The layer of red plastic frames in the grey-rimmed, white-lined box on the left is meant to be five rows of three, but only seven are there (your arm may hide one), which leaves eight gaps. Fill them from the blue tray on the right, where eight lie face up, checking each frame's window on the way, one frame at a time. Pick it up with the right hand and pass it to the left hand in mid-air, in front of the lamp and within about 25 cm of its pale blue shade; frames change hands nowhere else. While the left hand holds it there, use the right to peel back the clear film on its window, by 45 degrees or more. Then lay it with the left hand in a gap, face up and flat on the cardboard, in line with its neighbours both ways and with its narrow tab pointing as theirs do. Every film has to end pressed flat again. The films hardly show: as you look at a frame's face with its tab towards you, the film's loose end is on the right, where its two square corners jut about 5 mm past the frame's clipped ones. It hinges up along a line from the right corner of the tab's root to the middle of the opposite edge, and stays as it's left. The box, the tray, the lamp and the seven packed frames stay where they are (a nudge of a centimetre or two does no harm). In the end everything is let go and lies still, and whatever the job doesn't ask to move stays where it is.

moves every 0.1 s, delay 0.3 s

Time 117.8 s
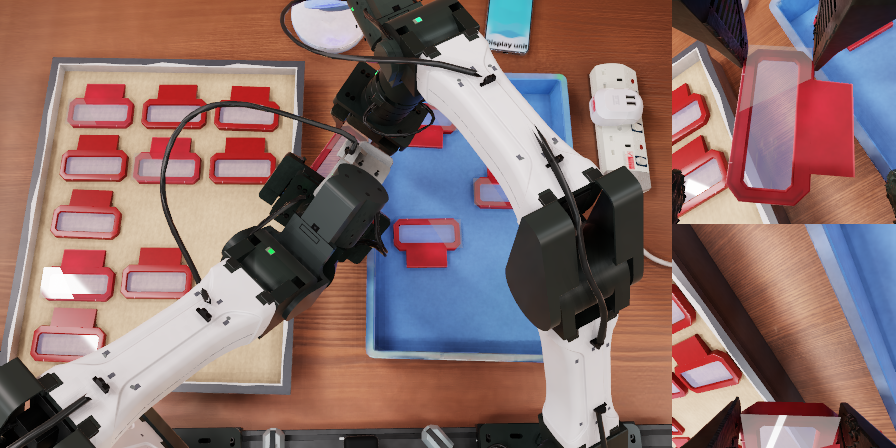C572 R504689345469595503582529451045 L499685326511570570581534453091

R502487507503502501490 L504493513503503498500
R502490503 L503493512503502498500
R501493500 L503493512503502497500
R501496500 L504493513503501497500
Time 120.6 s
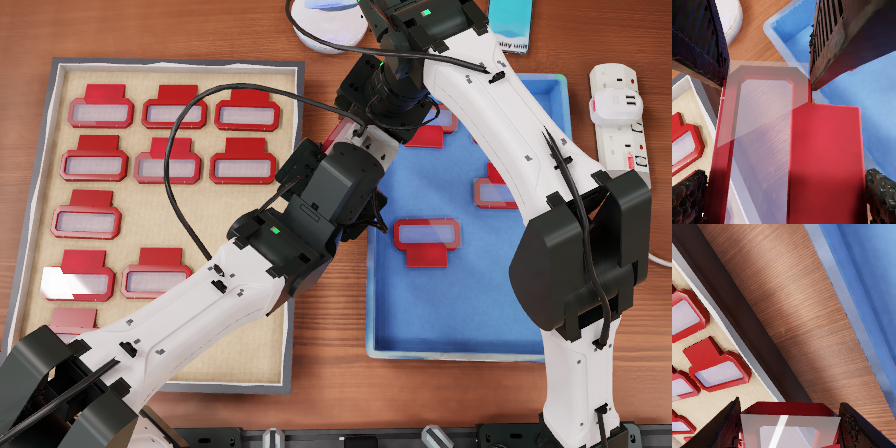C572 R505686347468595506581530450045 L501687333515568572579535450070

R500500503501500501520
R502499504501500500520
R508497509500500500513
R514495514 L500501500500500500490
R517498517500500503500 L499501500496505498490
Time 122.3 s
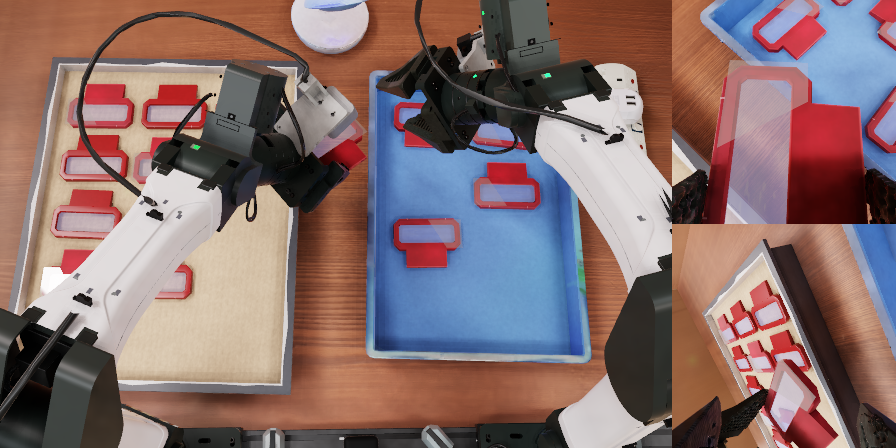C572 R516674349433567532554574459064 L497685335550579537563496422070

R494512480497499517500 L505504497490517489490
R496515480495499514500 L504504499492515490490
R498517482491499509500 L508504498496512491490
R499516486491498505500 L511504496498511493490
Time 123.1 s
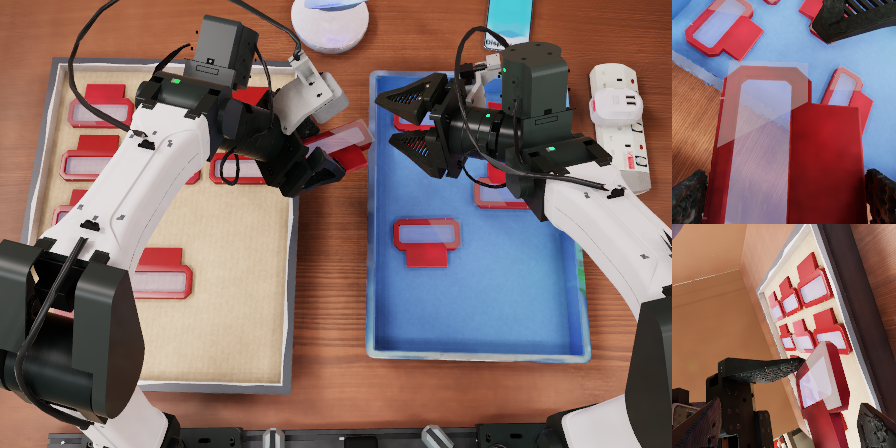C572 R513674344418544537532588465064 L498683334567574509541474413070

R501511493496499501500 L505508496497503498490
R501507496 L505508496497503498490
R500502499 L505509496497503499490
R500503499 L505509497497503499490
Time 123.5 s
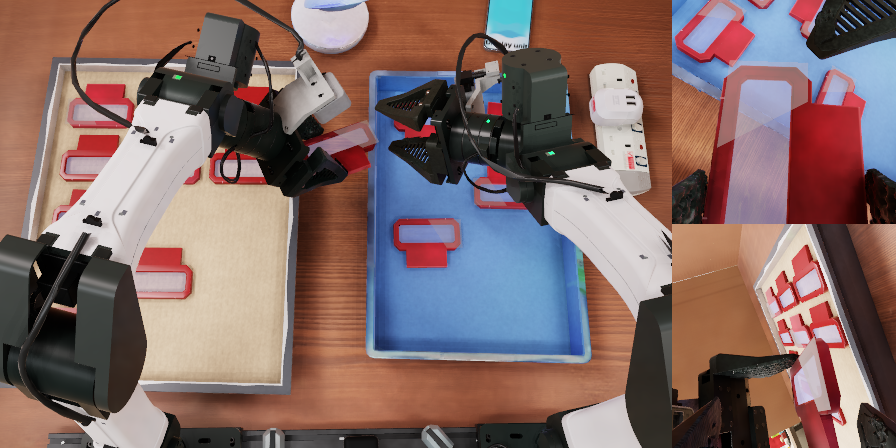C572 R513676342418544536531588463064 L499683334568573507538473412070

R500503500 L505509497498503499490
R500503500 L504508497498502499490
L503504497
L501503498
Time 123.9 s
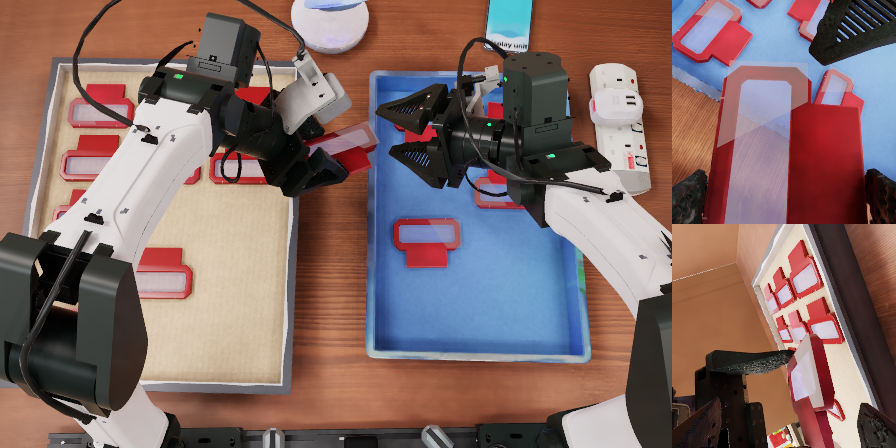C572 R513677341417544535530587462064 L499684333569573506537472412070

L501503499
L500503499
L500502499
hold
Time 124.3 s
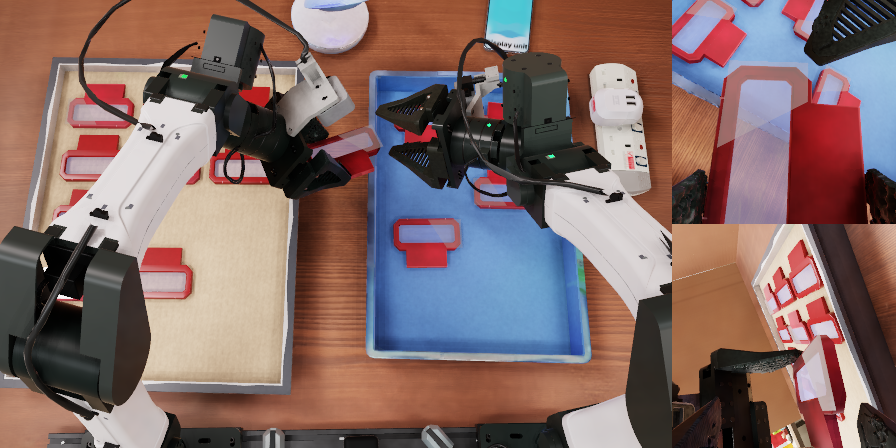C572 R513677341417544535530587462064 L500685333569572504536471411070

hold
L499502499
L499502499
L499502499
L499502499
L499502499
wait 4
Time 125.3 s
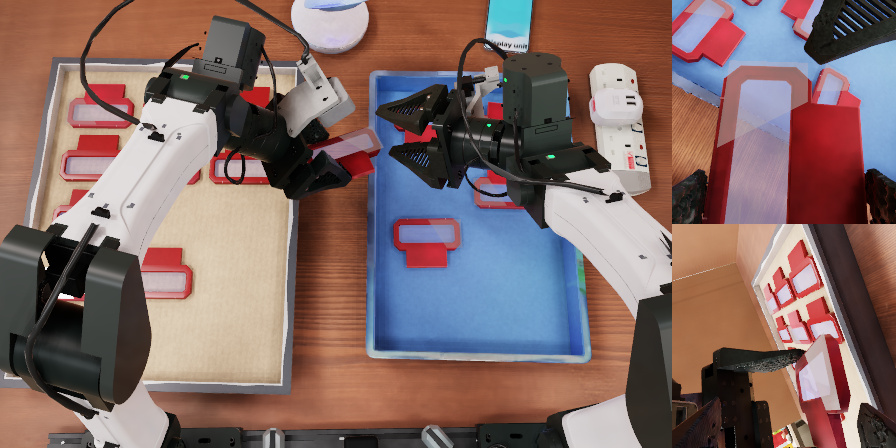C572 R513677341417544535530587462064 L500685333569572504536471411070

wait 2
R499500500500500500508 L502500499
R498500499500499500508 L503500497500501500490
R497500499 L505500496
R497500498 L506499496500502500490
R497499498 L505498497
R497499498 L503498498
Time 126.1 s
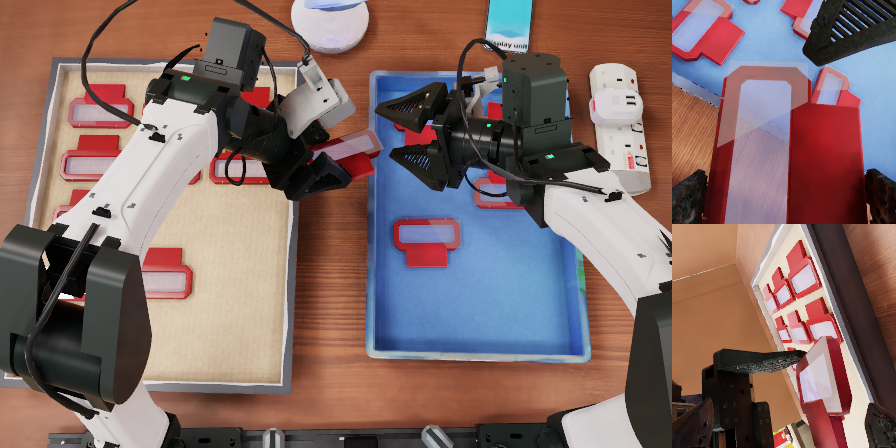C572 R513678341417544534530587462071 L500685332569572504535471411070

R497499498 L502498499
R497499498 L502498499
R498499499 L502498499
R498499499 L501498499
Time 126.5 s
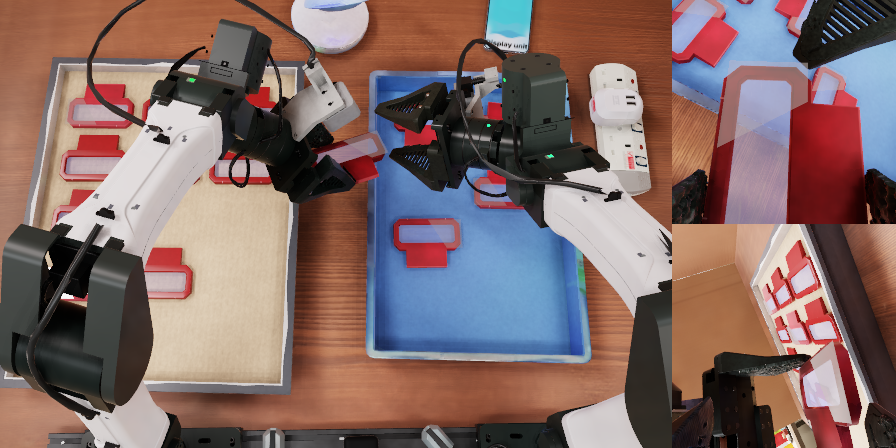C572 R513678341417544534530587462071 L502686331569572503534471411070

R498499499 L501498500
R498499499
R499499499 L500498500
L500498500
L500498500
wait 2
R500499500500500500467
R500499500500500500467 L500498501
R499497500501499500484
R499495501
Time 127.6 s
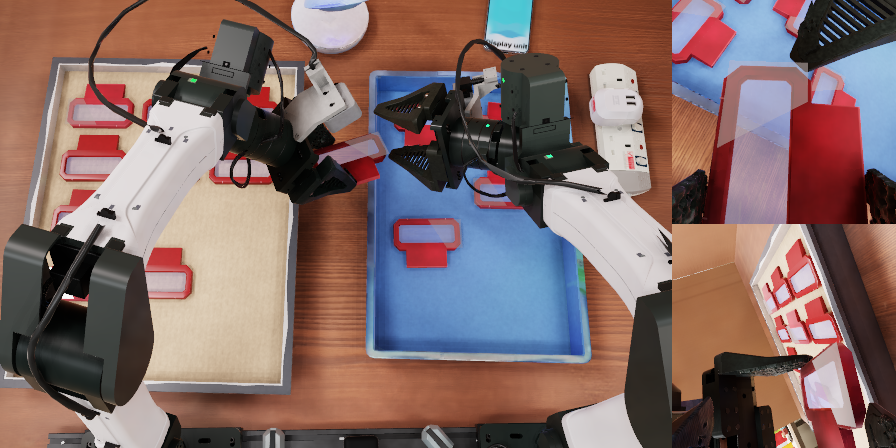C572 R513678341417544534531587461063 L502686331569572502534470411070

R499495501 L500498501
R499495501 L500498501
R497494498502499500488
R495492495502499500488 L500498501
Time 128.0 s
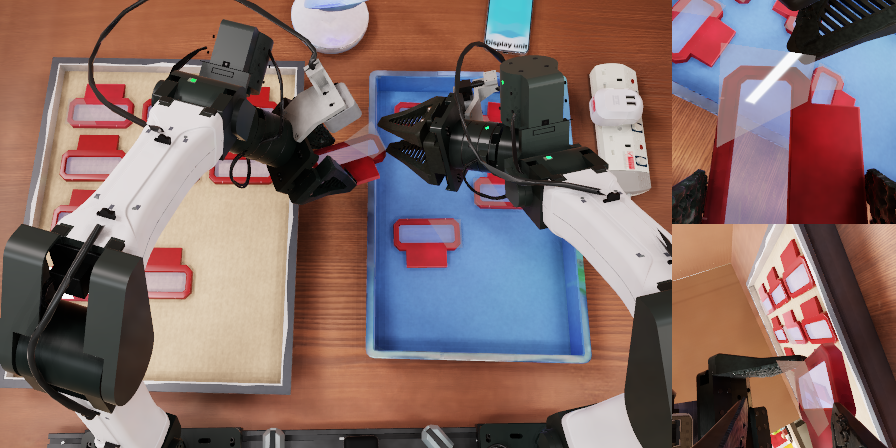C572 R513679341417545534531586460039 L502686331569572502534470411070

R499489493502500501483 L501498501
R504486491502500501488 L500498501
R506486491501500501485
R506491492500501500490
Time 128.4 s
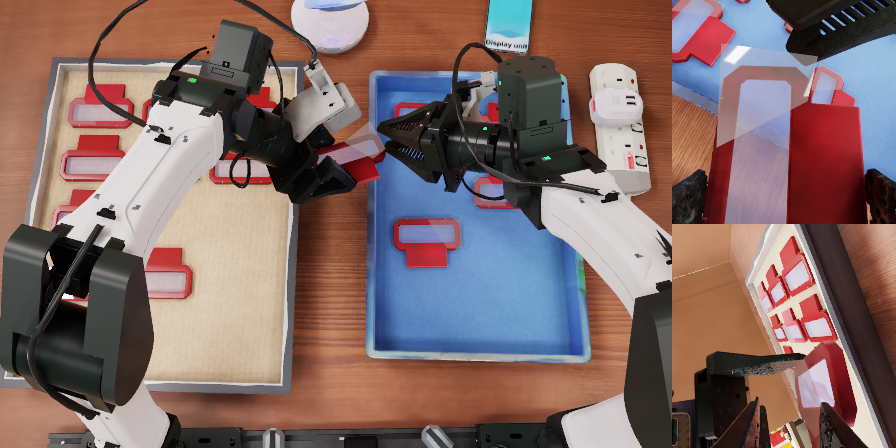C572 R513679340417545533531586461025 L502686331569572502534470411070

R501496491498505496500
R497497488497509492500
R493497485495515488500
R492499485494520485500
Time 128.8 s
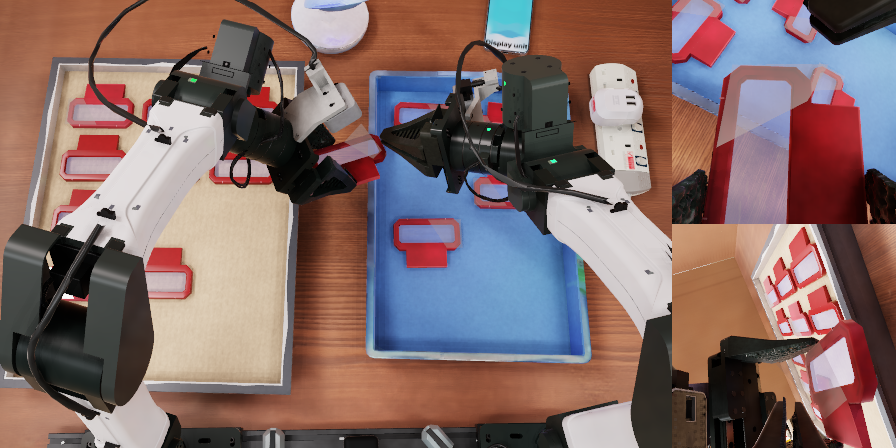C572 R513675338417544533531587462004 L502686331569572502534470411070

R499504494493523484500
R507506504494524484500
R507507516497520488500
R502502521501515493500
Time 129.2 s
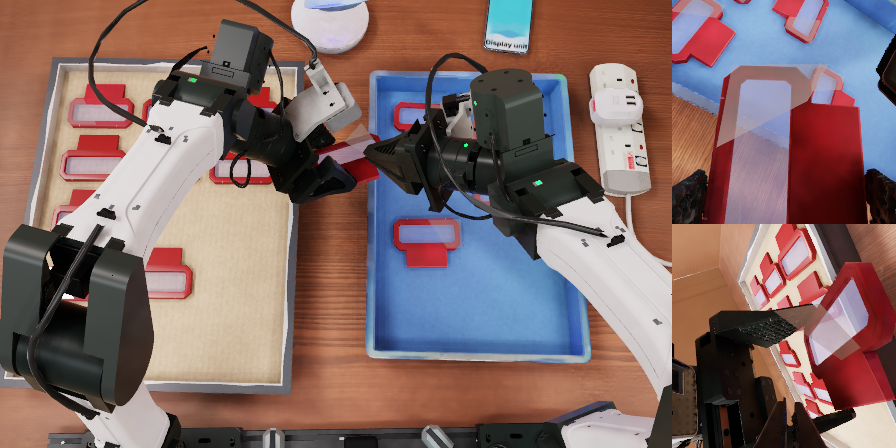C572 R507673331425555536538581455004 L502685331569572502534470411070

R499504520501510496500
R498509517500507497500
R497509515500506498500
R497505513500505498500
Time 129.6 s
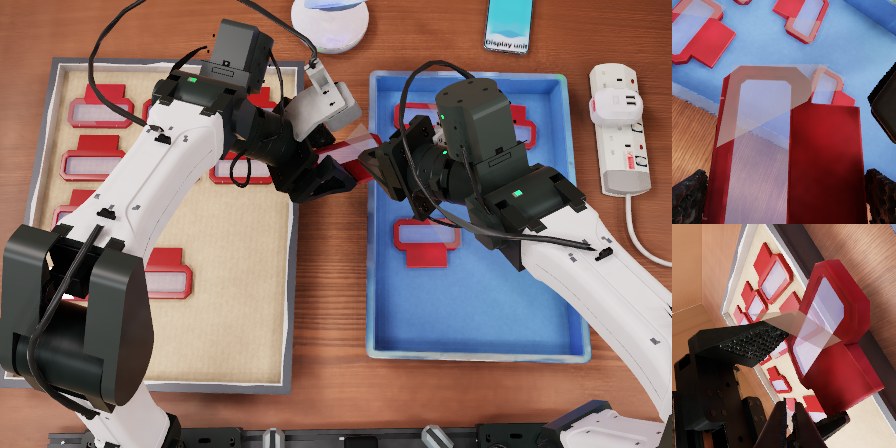C572 R507674332436564543540575447004 L502685331569572502534470411070

R496504512500504499500
R496505513500504499500
R496506512500504499500
R498505510500504499500
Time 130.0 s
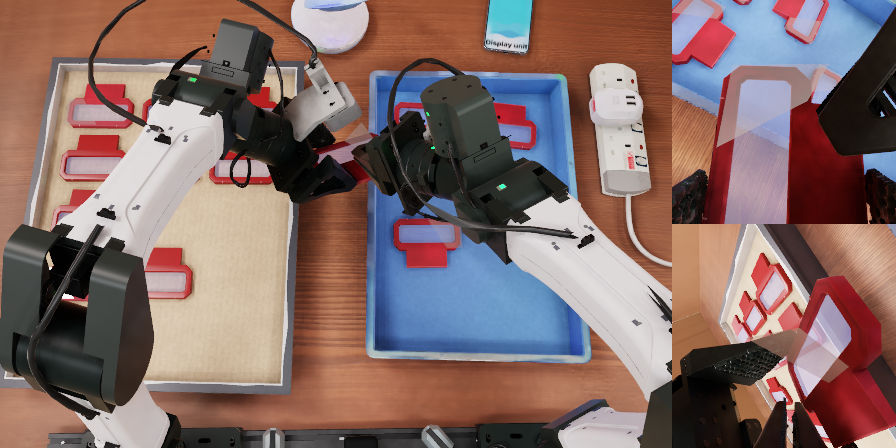C572 R505677334438565544539574446004 L502685331569572502534470411070

R501502508500504499500
R502501508501504499500
R502501508501504499500
R502501508500503499500
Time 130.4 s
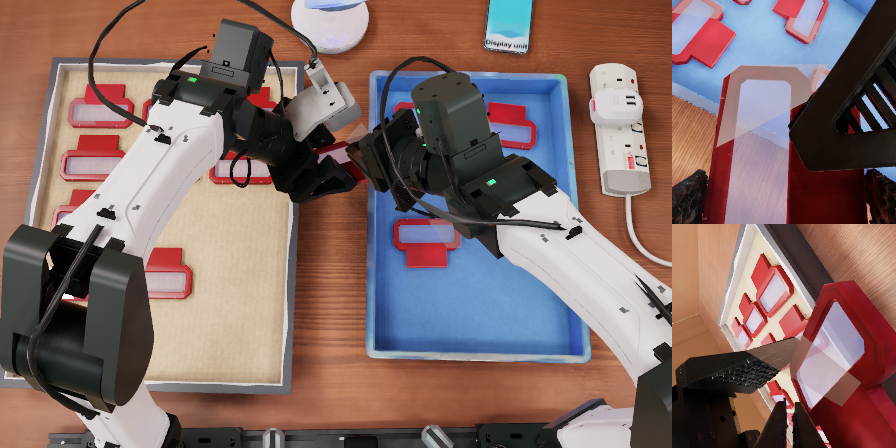C572 R503678335438565544539574446004 L502685331569572502534470411070

R502502506500503499500
R502501503
R502501501
hold
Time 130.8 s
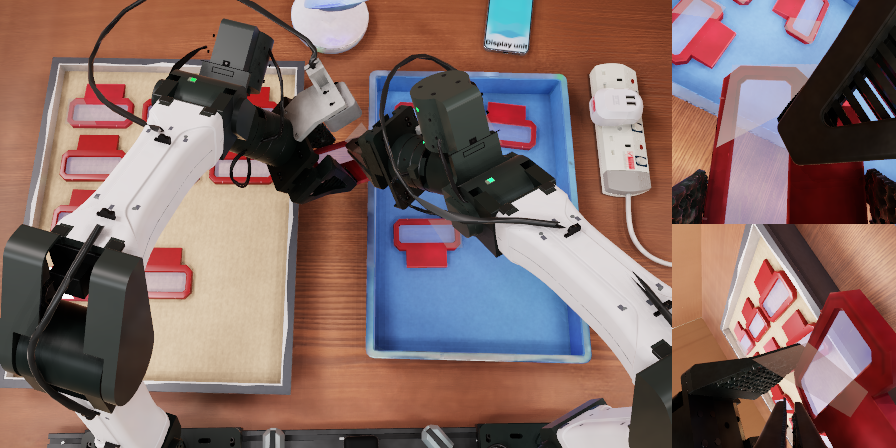C572 R503678337439565546538574445004 L502685331569572502534470411070

hold
hold
R504501503500501500529
R509501506500502500529
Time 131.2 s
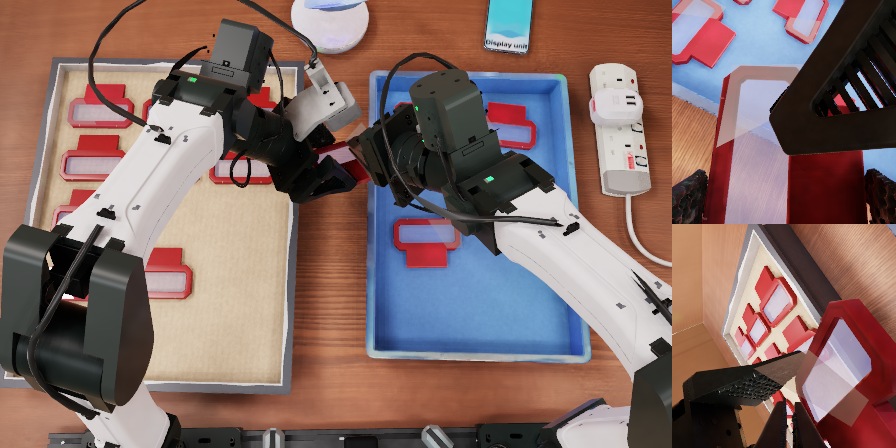C572 R504678337441565547538574445004 L502685331569572502534470411070

R517501511500505500514
R525501516500507500500
R523501514500506500500
R519501512500505499500
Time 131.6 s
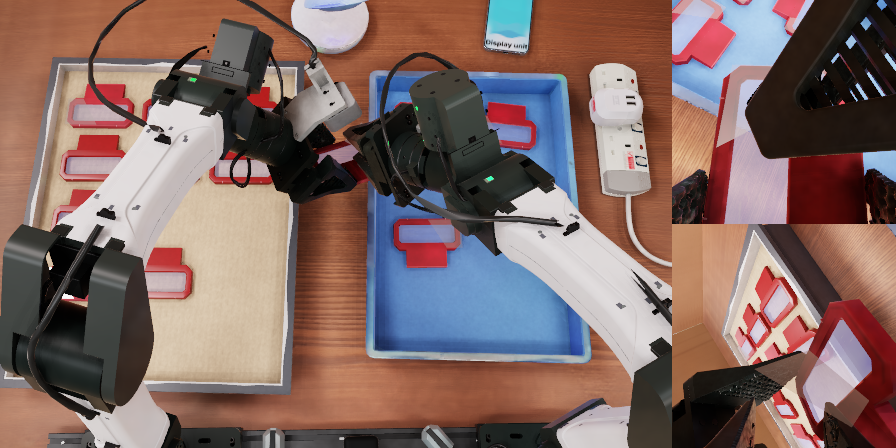C572 R505678338441565548537574444032 L502685331569572502534470411070

R512501507500503499500
R508501504
R512501507500503499540
R517501509500504499540
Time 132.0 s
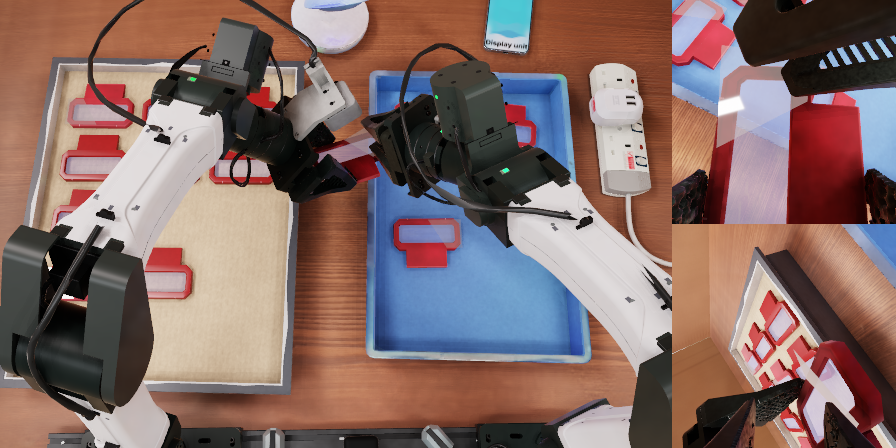C572 R509678341443565550534574443032 L502685331569572503534471411070

R522504510499506499519
R525507510498506499500
R522507508499503495500
R519507506500500492500
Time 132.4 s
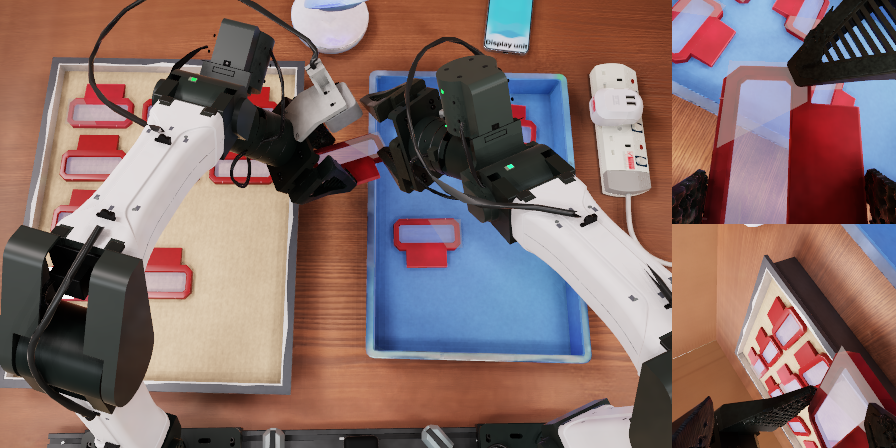C572 R511676343444564553533575443071 L502685331569572502534471411070

R514506505503493486500 L501500500500496500490
R511502506507488483500 L500500500499492501490
R510501507509485480496 L496503497497484503490
R511502507509483479500 L493509494494477505490
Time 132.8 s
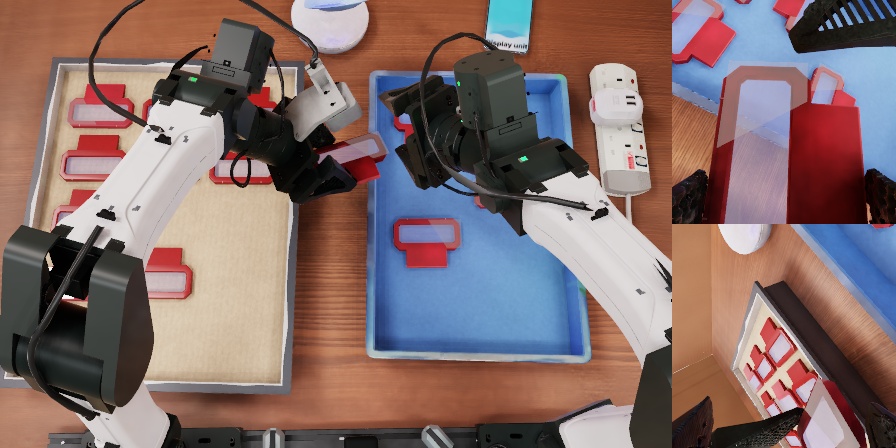C572 R516679345449568553534573440071 L502685332569572503534472410070

R512503507509482478500 L490512493492473506490
R512504508509481478500 L487514494491470507490
R514505508509480478500 L484515495491468508490
R515506509508479479500 L482516496491468508490
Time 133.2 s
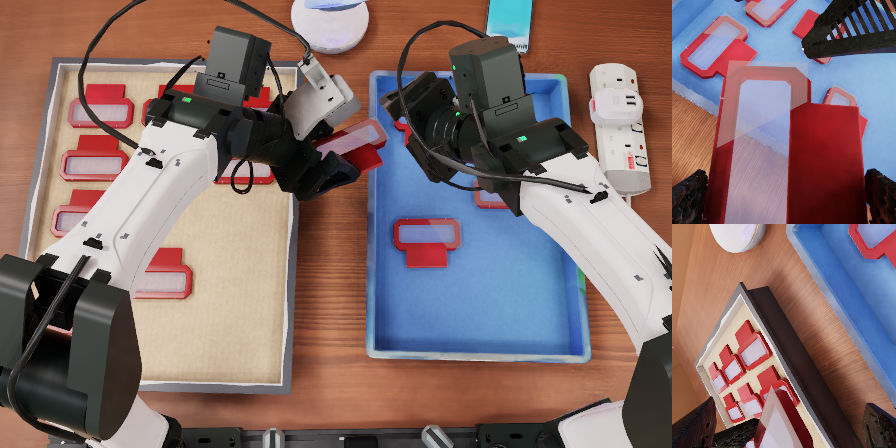C572 R518679346454574549555567450069 L502682333569571516545476414070

R517507509507479479500 L479516497491467508490
R518507510507479480500 L476516498492467507490
R518508510506478480500 L473516498493466507490
R519508510506477480500 L472515498494466508490
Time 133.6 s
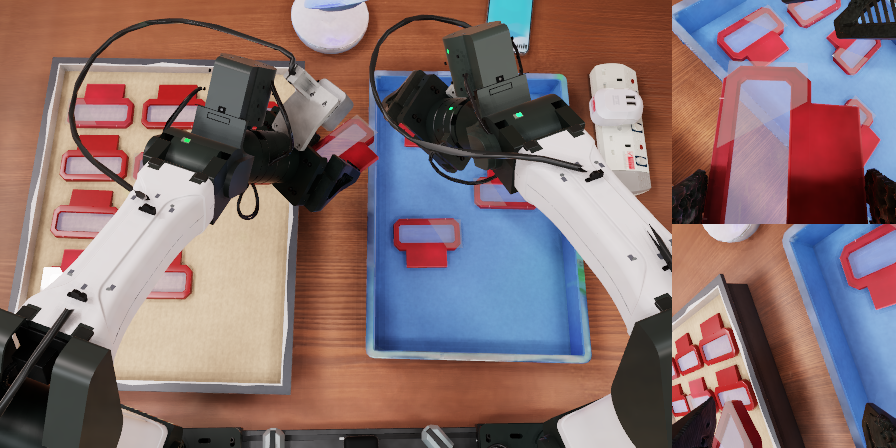C572 R520681347460580545576556467068 L500682332560574531567476429070

R520509511505477481500 L470515498495466508490
R521510511504476481500 L468514498495466508490
R522511511504476481500 L464514498496466508490
R523511511503475482500 L462514497496466508490
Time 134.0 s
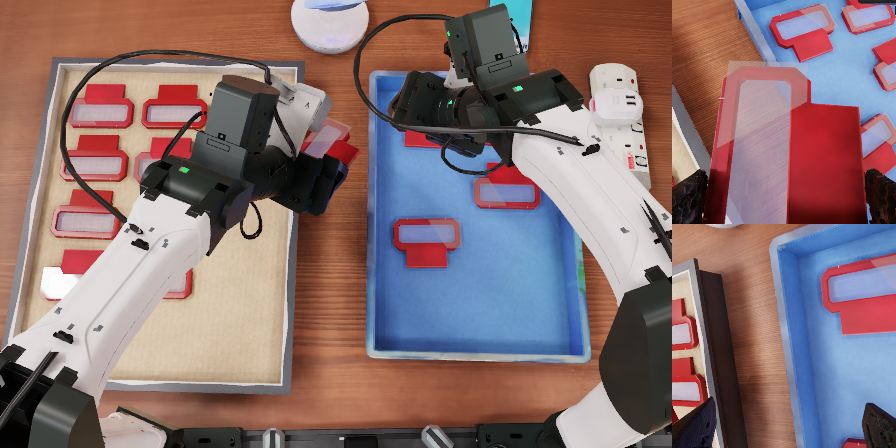C572 R524683350468586539591539490068 L494682332544578545586477455070

R523511511502475482500 L459515495496466508490
R523511512502475483500 L458514494496466508490
R523512511502474484500 L458513494496466509490
R523512510500474484500 L458512493497466509490
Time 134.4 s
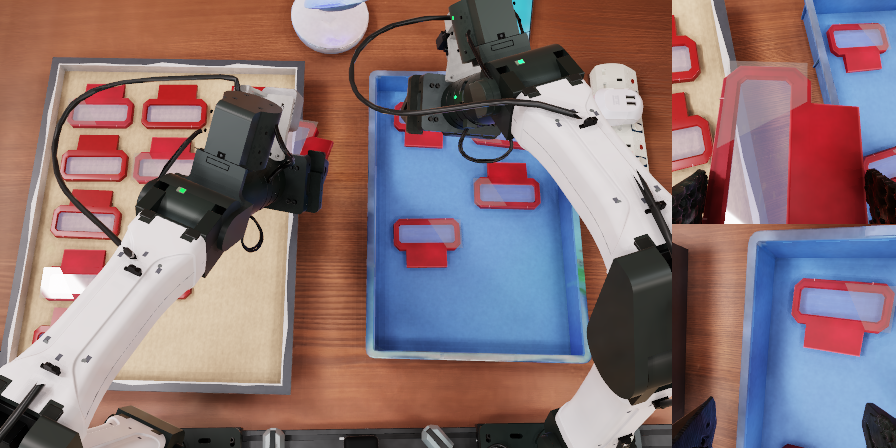C572 R529686352474590534597524509068 L487682332529580553595480478070

R523512509499474484500 L457511494498466509490
R523512510499474485500 L457510494499466509490
R522511509499474486500 L456510494499466509490
R522511509498473486500 L456508494499466509490
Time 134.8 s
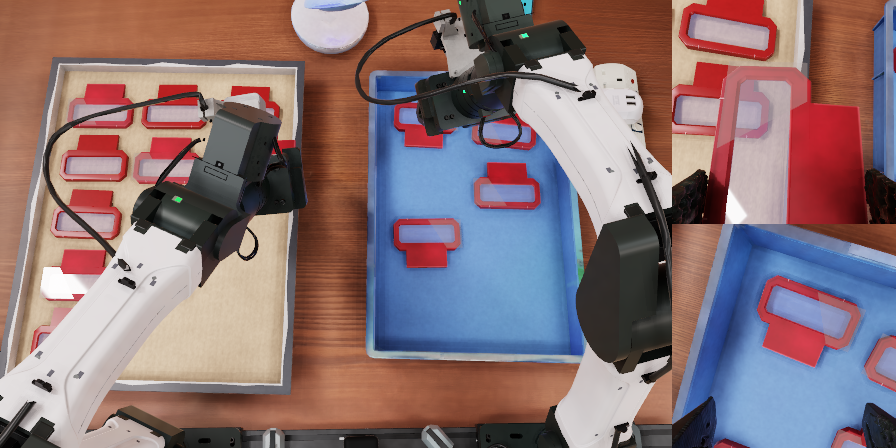C572 R534690355481594528594509533068 L476684331509583555599485507070

R521510508497473486500 L457508495500466509490
R520510507497473487500 L459507497501466509490
R519510506496473487500 L460509499501466509490
R518510506495473488500 L461510501501465510490
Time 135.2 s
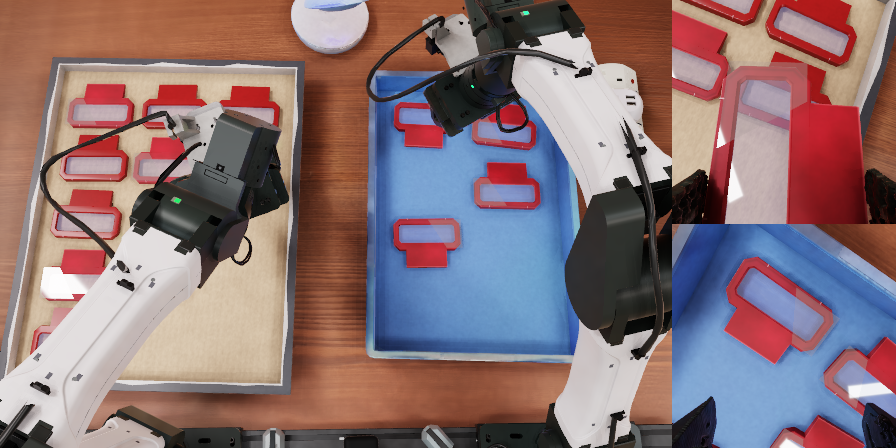C572 R538693358488597522583498556068 L466685328489584553593491535070

R517509506494473488500 L463511501501466510490
R517509505494473489500 L465511501502466510490
R516508504493473489500 L467512501502466510490
R515507503492474490500 L469512501503466511490
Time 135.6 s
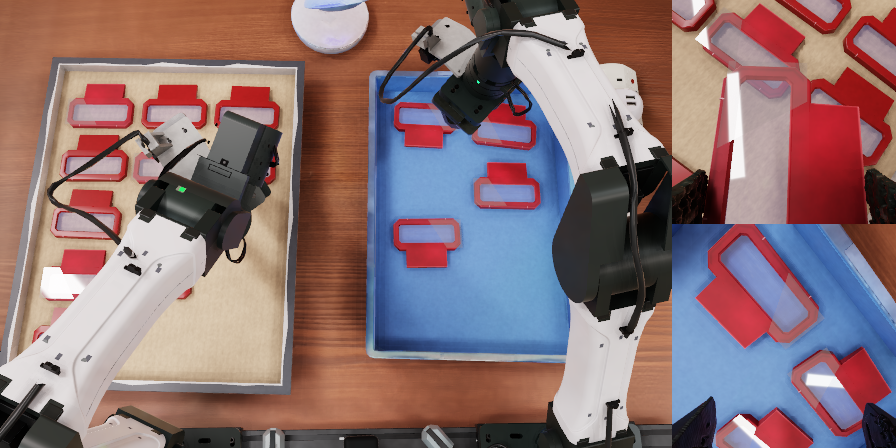C572 R542696359495599515565492576068 L457688326470585544580497560070

R513507503492474490500 L471512501503467511490
R512507502492474491500 L473512501503467511490
R510509501491475492500 L475510502504467511490
R508511500491476493500 L478510502504468512490
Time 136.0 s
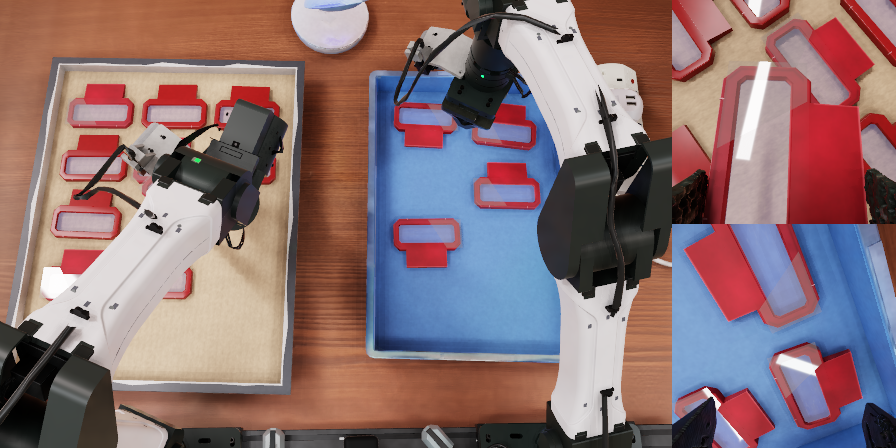C572 R544697361502600508542492590068 L450692325454584531559502581070

R505519500493482495500 L481508502504470512490
R504523498495488497500 L483507503505473511490
R504523496496493498500 L485506504505477510490
R503523492495496499500 L486508503504479510490
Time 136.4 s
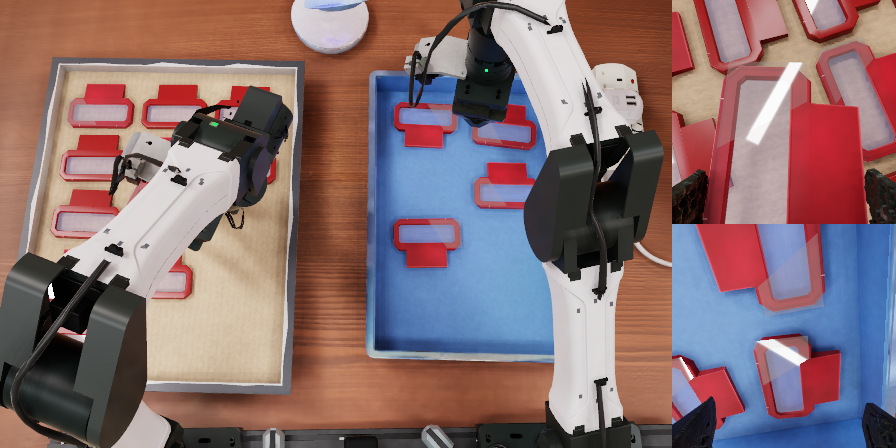C572 R547699362509600503520496598068 L445695324443581513532508594070

R503521490494497499500 L487511502502482510490
R503517491495498499500 L488512501502486510490
R503514492495499500500 L489512501501490509490
R502512491495499500500 L490511501500494508490
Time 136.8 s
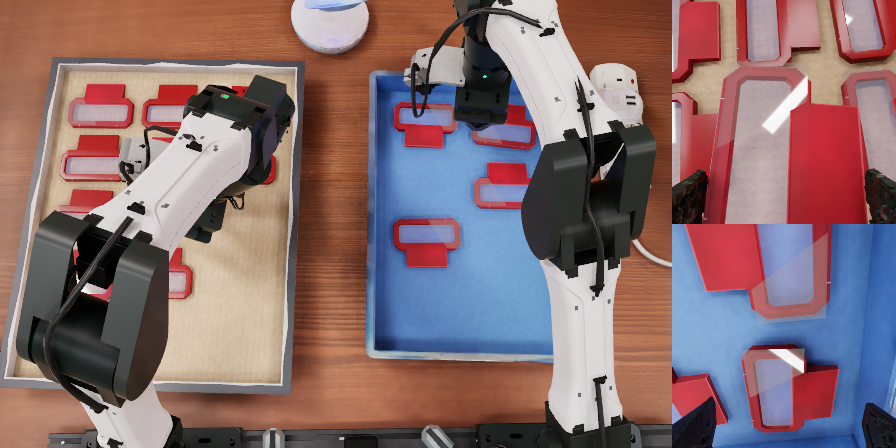C572 R547704362510599503513496599068 L443696324438579501510507599070

R502511492495499500500 L490512501499497508490
R502511492495499500500 L490513500499498507490
R502511492495499500500 L490513500499499507490
R502510492496499500500 L489511498497499508490
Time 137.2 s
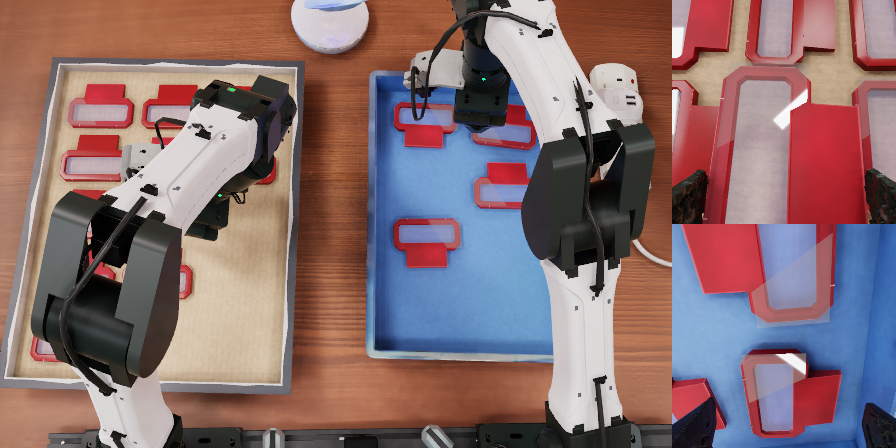C572 R547705362511599503513496599068 L442698324437578497500505600070

R501507494497499500500 L488510495496499508490
R500503497 L488510495496499508490
L488509495496499508490
L488509495496499508490
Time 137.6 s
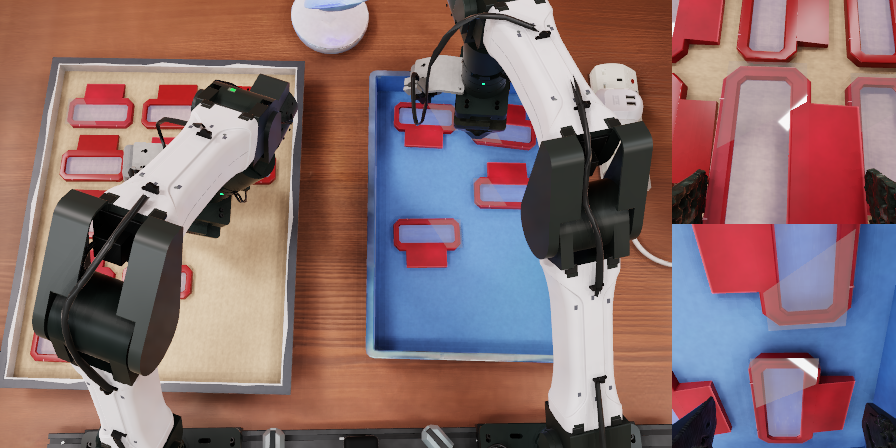C572 R548708360511599500512499599068 L443699326438578498500502600070

L490508495496499507490
L493504496497500505490
L495501498499500503490
L497499499
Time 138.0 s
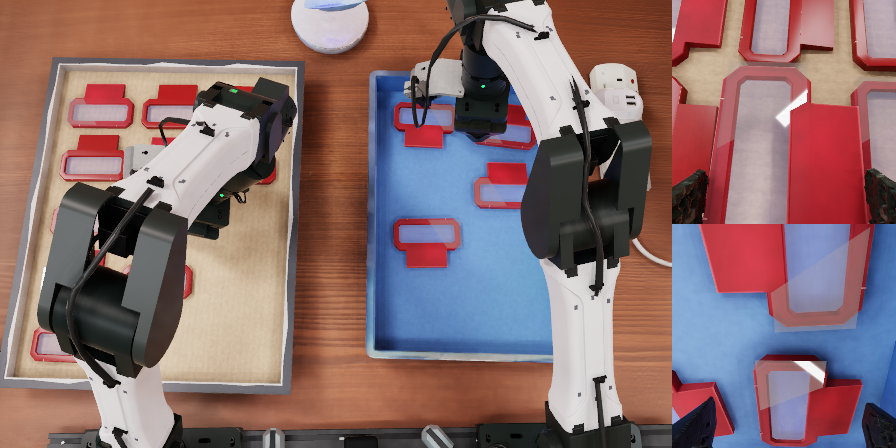C572 R548708360512599499511500599068 L441701325435576496499504600070

hold
hold
hold
hold
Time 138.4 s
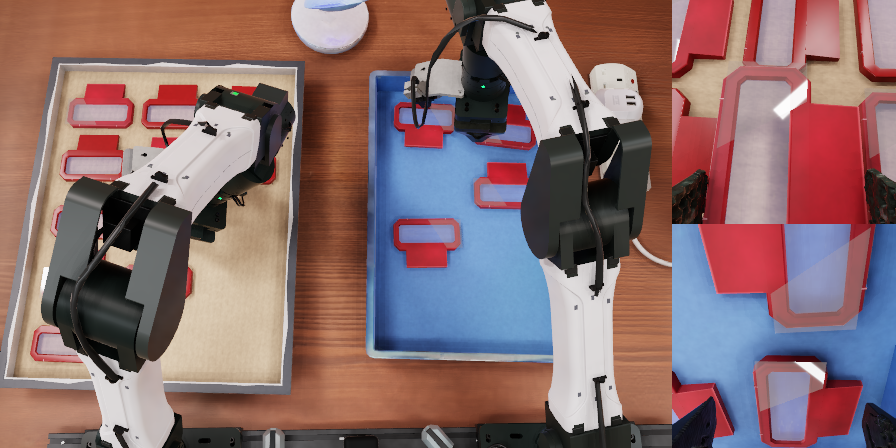C572 R548708360512599499511500599068 L440702325432573495498505600070

R501503500 L501504500
R503507500499501500500 L501507500500500501490
R504512499 L502511500
R504514499 L502513501
R505517498 L503513502
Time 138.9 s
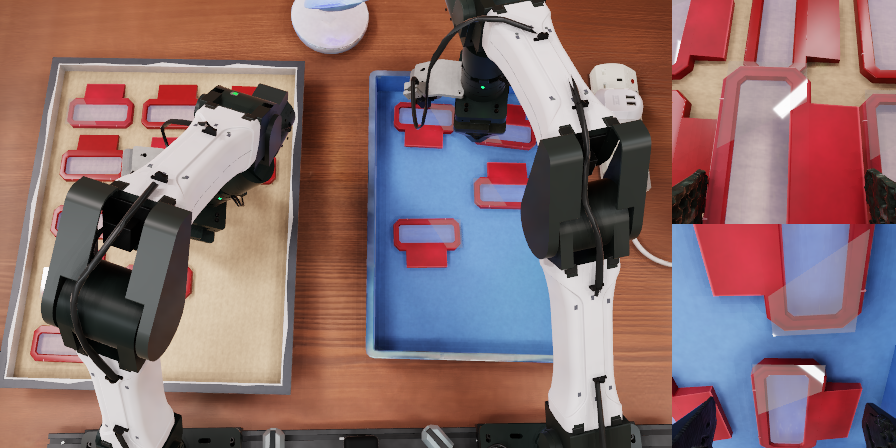C572 R548709360511599499511500599068 L439702324432573495498506600070

R505515497 L502510502
R505513499 L502509502502501500490
R505510499 L503506502
R505511499 L503506502
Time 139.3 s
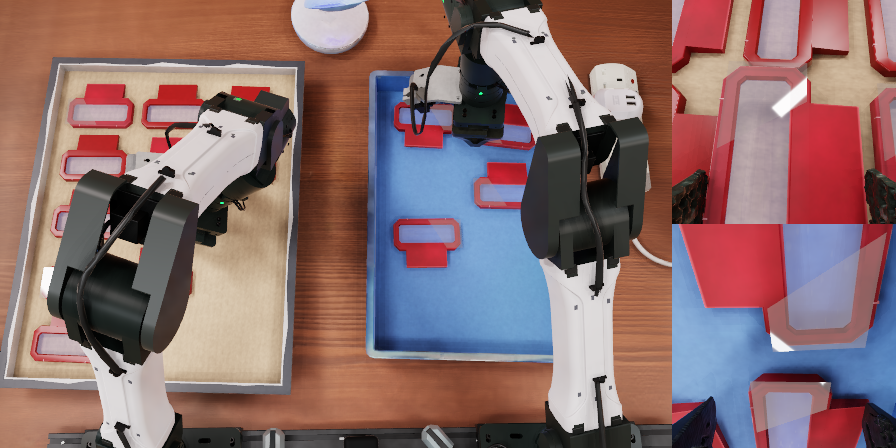C572 R548713360511599499511499599068 L439706324431573494498506600070

R505513499 L503507502
R505514498 L502509502
R505512498497501500500 L502507502
R505509498497501500500 L502504502
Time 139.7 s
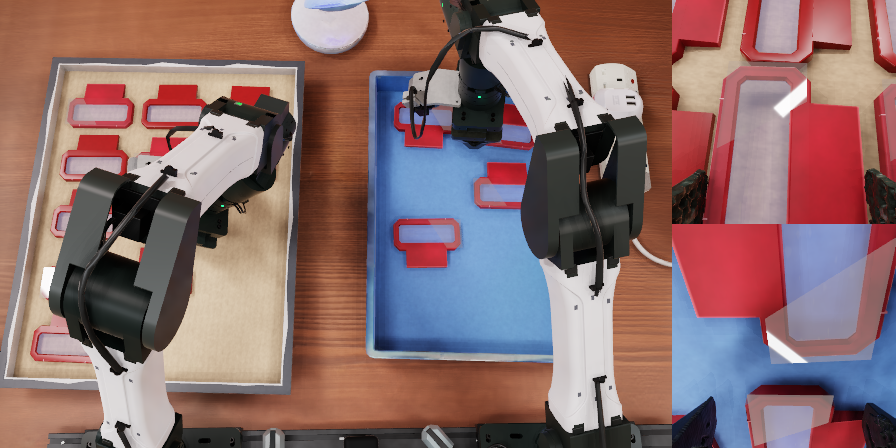C572 R548715360511599500511499599068 L439707324431573495498505600070

R505507499 L503502502
R505504500 L503502502
R505503501 L503502502
R503503501 L503502502
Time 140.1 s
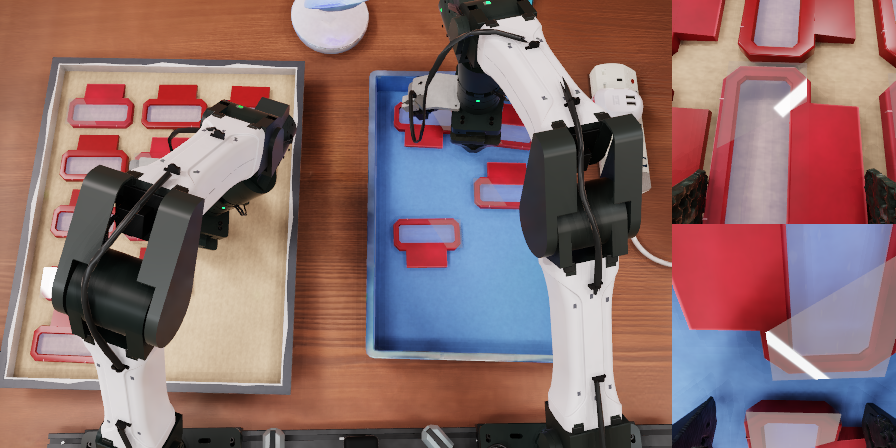C572 R548717360512599499511500599068 L439709324431572495498505600070

R501502502 L502502502
R501502501 L502501501
hold
hold
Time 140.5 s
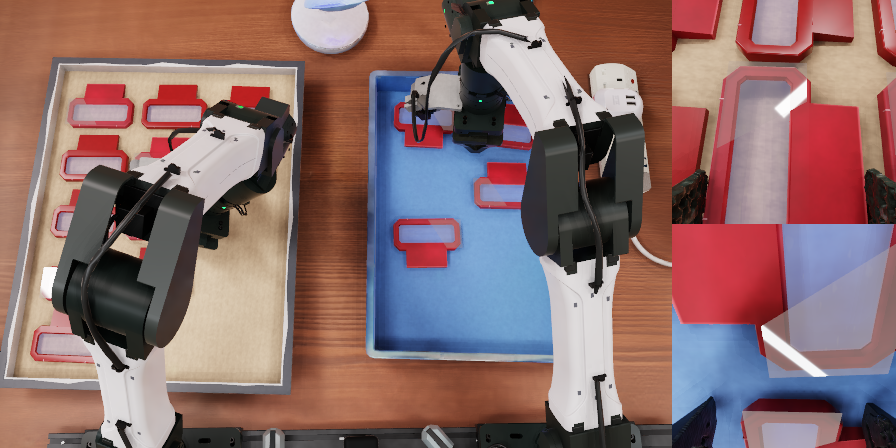C572 R549718360512599498511500599068 L439709324431573495498505600070

hold
hold
hold
hold
R500501499500500499463 L500500500500500500514
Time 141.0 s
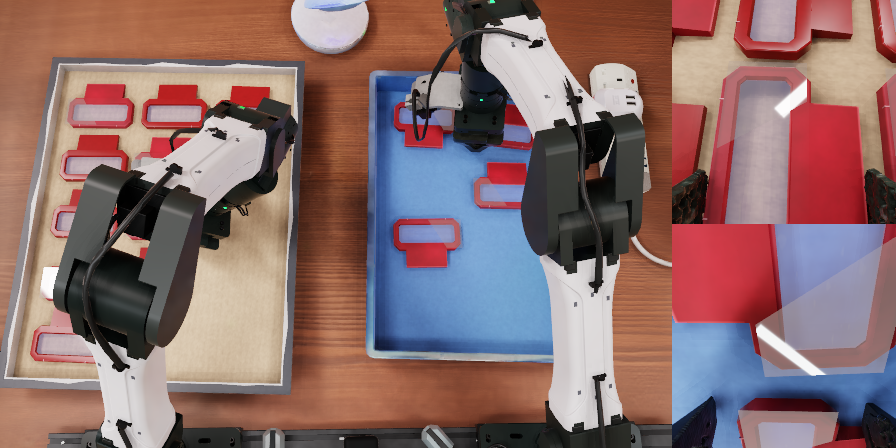C572 R549718360511599498512500599068 L439709324431573495498505600070

R500501499500500499463 L500500500500500500507
R499501498499500500483
R499501498499500500486
R499501498499500500486
R499501498499500500486
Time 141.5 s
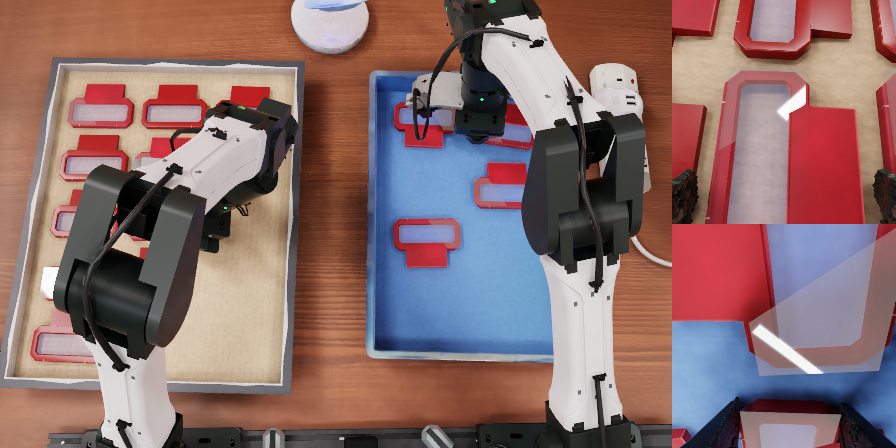C572 R549718361511599499512500599045 L439709324431573495498505600078

R499501498
R498489504503500500490 L502491505503500499500
R497476509507500501490 L503482509507500498500
R497466510508500501490 L503475510507500498500
R496457511508501502490 L503468511508500497500
R496443513512507503490 L504460511508500497500
R494433515516512503490 L504455511508500497500
R494436512519518504490 L504461510509501496500
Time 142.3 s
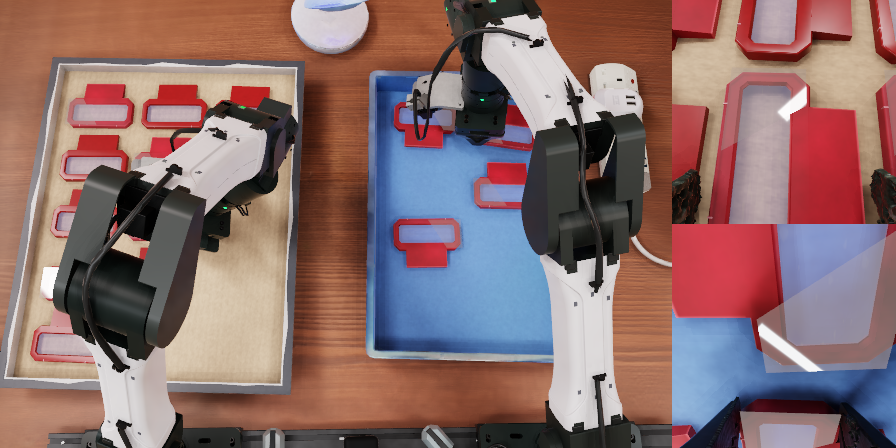C572 R549717360512599497512501599045 L439708324431572495498505600077

R492436513522522506490 L504468510511501495500
R491446508522525507490 L505476508512503493500
R491459503520526507490 L506481507513505492500
R490469498517527508490 L507485502511506491515
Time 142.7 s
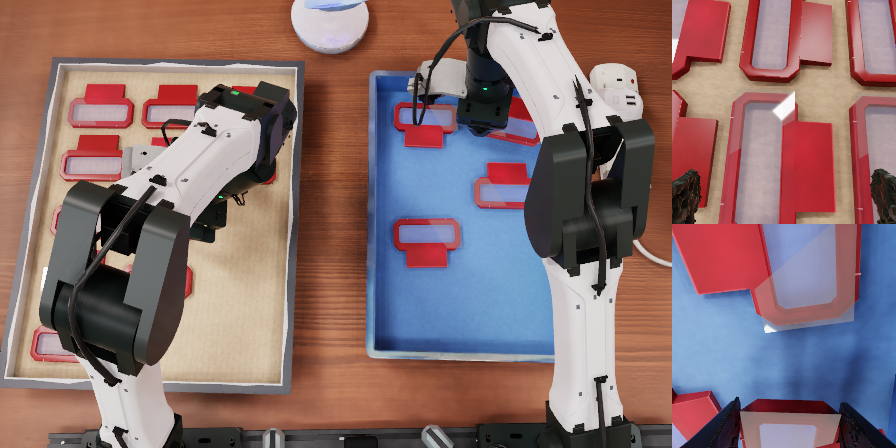C572 R549708361511599501523496597045 L440700325432573498498501600077

R489470497516527508490 L507488499508507491515
R485467497517527509490 L510490499508508490507
R483464497518526510490 L512491498508508489500
R482464496518526511490 L514491498508508489500
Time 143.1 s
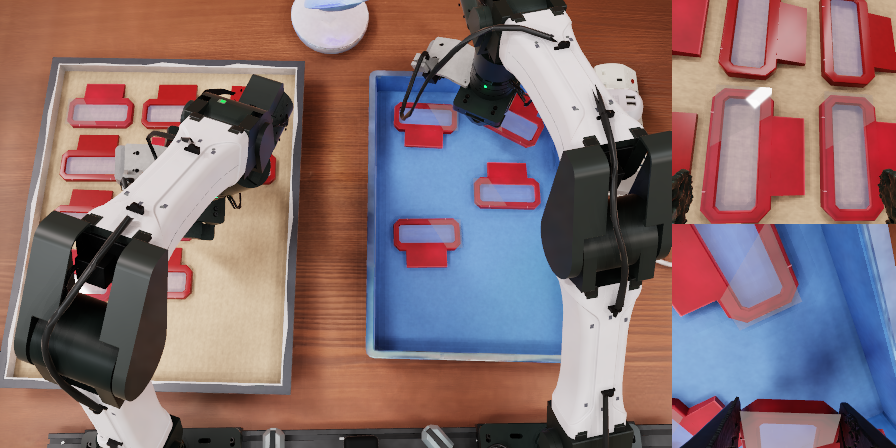C572 R549704362509599513547484587045 L441696328437577510501487599088

R482464495518526512490 L516490499508508489500
R482465494517526512490 L517490499508509489500
R481465493517526513490 L519490499508509489500
R480465493517526514490 L520490499507509489500
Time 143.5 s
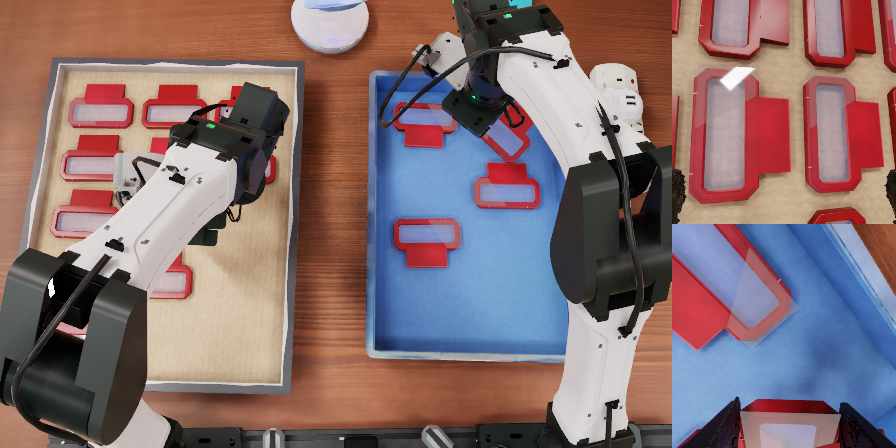C572 R546703361507597523568479570045 L444695329445580523505476597091

R480465493517526514490 L522490499508508489500
R479465492516526515490 L523490499508508489500
R479465491516526515490 L524490499508508489500
R478465490516526516490 L525489500508508488500
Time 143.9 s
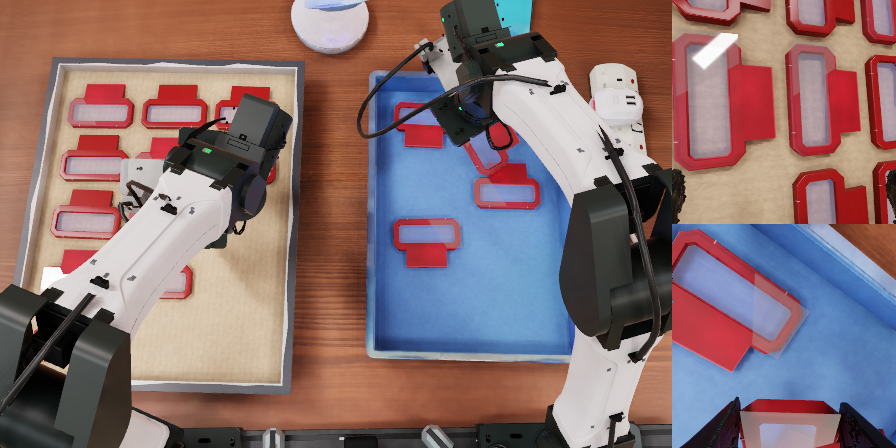C572 R542701358505595532585480548045 L450694330454582534509466594091

R479465490516526516490 L526489500508508488500
R480465491516526516490 L527488500508508488500
R482465491516527516490 L528488499509508488500
R482465491516526517490 L528488499509508488500
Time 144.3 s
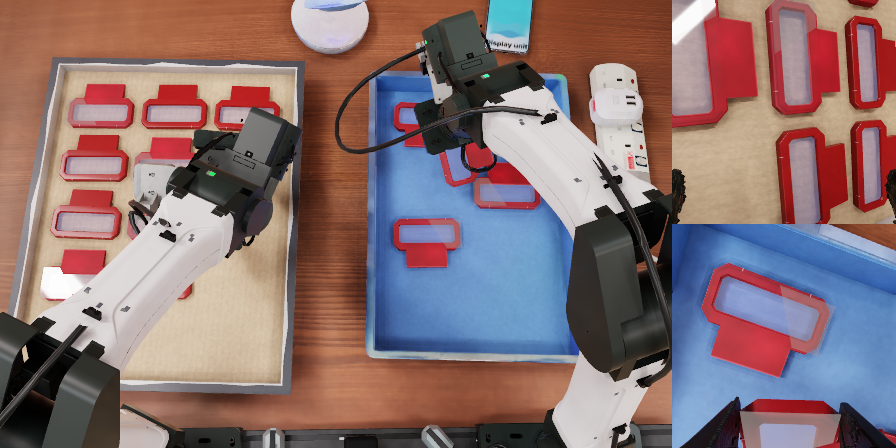C572 R535699354501592540596488525045 L457693330464582545511456589091

R483465490515526518490 L527489499508507487500
R484465490515526518490 L527488499508507487500
R483465491515526519490 L527488499508507487500
R484466491515526520490 L527488499508507487500
